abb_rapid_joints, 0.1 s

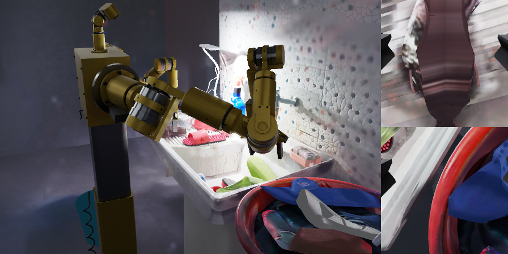R joints -34 30 81 -114 78 132 10, 436 -460 357, 25 4 -97, 58 -81 11, 91. L joints 27 60 -33 -111 -72 115 -70, 365 329 202, 2 -1 -100, -26 -96 0, 89. Camera -240 -1392 881, 35 87 -34, 93 -38 0
T_ROB_R: MoveAbsJ [-34.1,29.6,81.0,-113.7,78.0,132.3,10.1], vmax, fine, tool0;
T_ROB_R: g_MoveTo 91.0;
T_ROB_L: MoveAbsJ [26.9,59.6,-33.0,-111.0,-72.5,115.2,-70.3], vmax, fine, tool0;
T_ROB_L: g_MoveTo 89.2;

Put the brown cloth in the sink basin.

T_ROB_L: MoveAbsJ [30.1,59.8,-32.6,-110.2,-69.3,113.6,-68.8], vmax, fine, tool0;
T_ROB_L: g_MoveTo 90.9;
